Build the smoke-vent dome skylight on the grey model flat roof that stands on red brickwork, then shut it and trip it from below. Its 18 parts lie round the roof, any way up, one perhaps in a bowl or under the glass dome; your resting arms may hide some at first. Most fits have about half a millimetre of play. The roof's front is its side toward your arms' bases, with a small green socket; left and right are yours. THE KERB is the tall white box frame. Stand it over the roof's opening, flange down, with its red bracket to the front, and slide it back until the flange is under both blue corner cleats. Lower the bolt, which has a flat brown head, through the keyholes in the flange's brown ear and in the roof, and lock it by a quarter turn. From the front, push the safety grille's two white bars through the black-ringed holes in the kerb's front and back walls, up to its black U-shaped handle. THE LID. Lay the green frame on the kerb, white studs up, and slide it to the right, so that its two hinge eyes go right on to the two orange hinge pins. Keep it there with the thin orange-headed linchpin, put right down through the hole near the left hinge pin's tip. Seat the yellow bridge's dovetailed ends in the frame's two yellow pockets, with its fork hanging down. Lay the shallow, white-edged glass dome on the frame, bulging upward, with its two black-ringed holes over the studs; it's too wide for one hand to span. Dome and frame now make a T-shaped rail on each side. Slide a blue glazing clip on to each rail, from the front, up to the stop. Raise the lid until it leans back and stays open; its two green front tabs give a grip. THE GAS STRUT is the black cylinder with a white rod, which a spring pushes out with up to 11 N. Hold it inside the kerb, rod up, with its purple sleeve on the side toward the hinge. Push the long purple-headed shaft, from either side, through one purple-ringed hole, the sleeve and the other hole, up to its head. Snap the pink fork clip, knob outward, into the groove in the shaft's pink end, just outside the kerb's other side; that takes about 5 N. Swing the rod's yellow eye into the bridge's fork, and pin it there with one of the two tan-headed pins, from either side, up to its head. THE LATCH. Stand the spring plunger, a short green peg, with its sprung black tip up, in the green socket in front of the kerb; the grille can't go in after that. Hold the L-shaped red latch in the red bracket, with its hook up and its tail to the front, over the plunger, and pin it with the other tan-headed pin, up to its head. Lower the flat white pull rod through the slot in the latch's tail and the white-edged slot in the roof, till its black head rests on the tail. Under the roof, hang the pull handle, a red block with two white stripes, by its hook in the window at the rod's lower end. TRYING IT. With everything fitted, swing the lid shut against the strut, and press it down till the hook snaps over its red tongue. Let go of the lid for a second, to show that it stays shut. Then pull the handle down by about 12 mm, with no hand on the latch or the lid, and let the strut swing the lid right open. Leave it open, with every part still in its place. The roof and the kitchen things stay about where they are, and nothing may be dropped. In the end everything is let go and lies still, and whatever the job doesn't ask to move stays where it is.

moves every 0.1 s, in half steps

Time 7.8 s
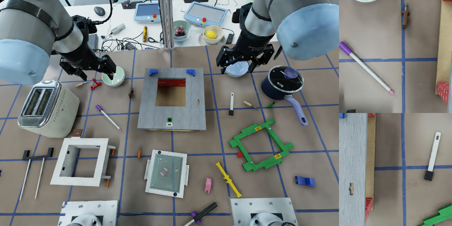C566 R550613334499600503600501501088 L432612331496599510600504504088

L493514492493500501463
L485530484487500500463
L472558465472502503463
L460582448459502503490
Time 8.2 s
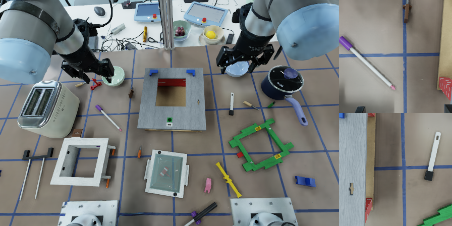C566 R550613334499600503600501501088 L430615329496600505600504503066

L445610419442504502478
L434628396428506499492
L428630376419506498500
L427624362414506495500
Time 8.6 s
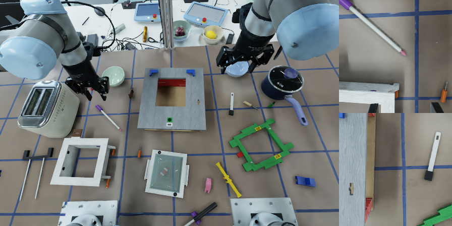C566 R550613334499600503600501501088 L423630318495597478600505500051

L435606360416506492500
L441588362419506489500
L450564375426504488500
L457548388433504487500
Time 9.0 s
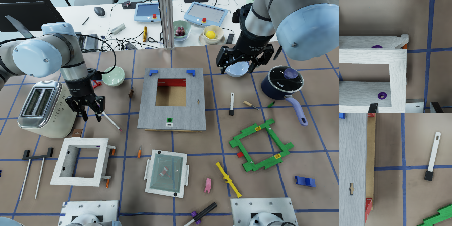C566 R550613334499600503600501501088 L416641302498585447600501497051

L467532410446502488500
L475522426457502489500
L483512450470502493500
L490508469483502494500
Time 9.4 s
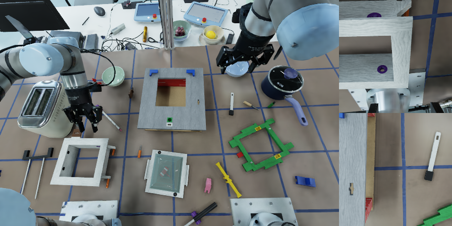C566 R550613334499600503600501501088 L413644293500574432600496496051

L495504482490500498500
L497502492
L497502496
L499500497
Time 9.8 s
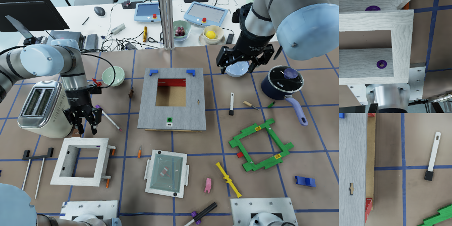C566 R550613334499600503600501501088 L412645291501571429600495496051

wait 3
L501514494
L500526485
L501552470
L502574457
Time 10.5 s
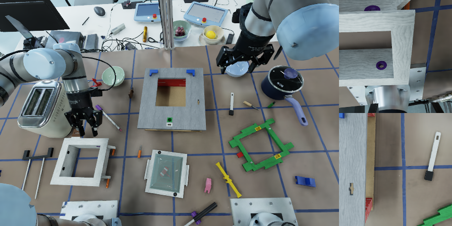C566 R550613334499600503600501501088 L412648289501570429600495497051

L502596444
L504614434
L504618429
L505616427
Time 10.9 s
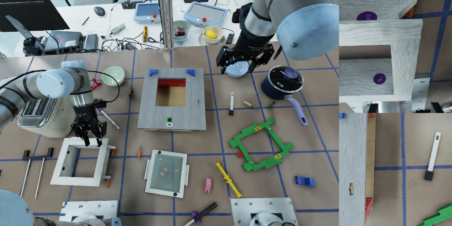C566 R550613334499600503600501501088 L412661282501570429600495497051

L505604432504500500500
L505594438
L503580442
L501570445
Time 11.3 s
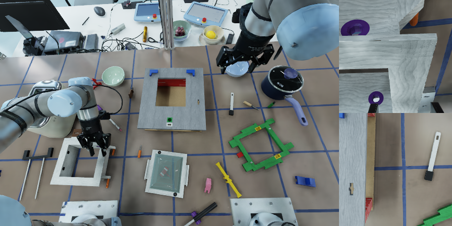C566 R550613334499600503600501501088 L413673274501571429600495497051

L501554454
L501544461
L501528474
L501518483
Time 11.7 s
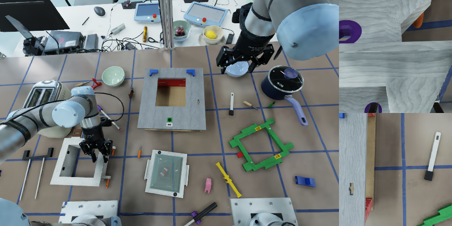C566 R550613334499600503600501501088 L413678269501571430600495497051

L500508491
L499504497
hold
hold
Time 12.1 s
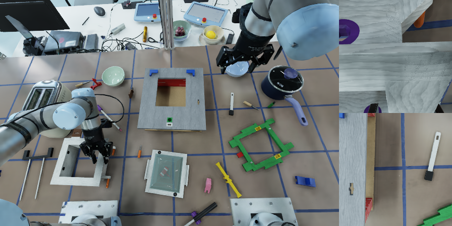C566 R550613334499600503600501501088 L413679268501571430600495497051

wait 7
L502498501
L500498500
L500500500
L500488509
L501478521
L500462538
L501448551
L499430559
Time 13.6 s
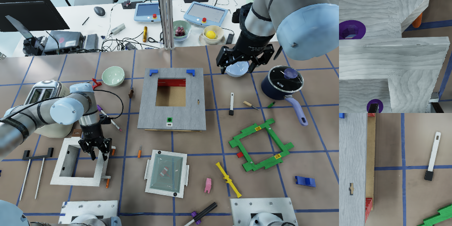C566 R550613334499600503600501501088 L413675272501572430600495497051

L499414564
L497396567
L498384572
L497382567
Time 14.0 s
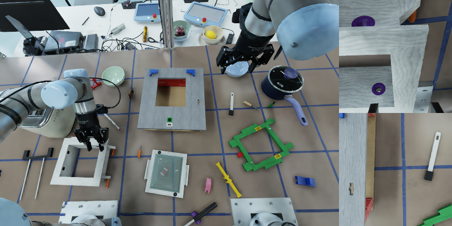C566 R550613334499600503600501501088 L412663280501572430600495497051

L498384561
L498398552
L499410546
L499428535
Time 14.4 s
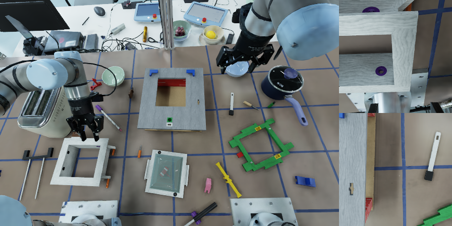C566 R550613334499600503600501501088 L412650287501572430600495497051

L500444529
L500462520
L501478512
L501490507
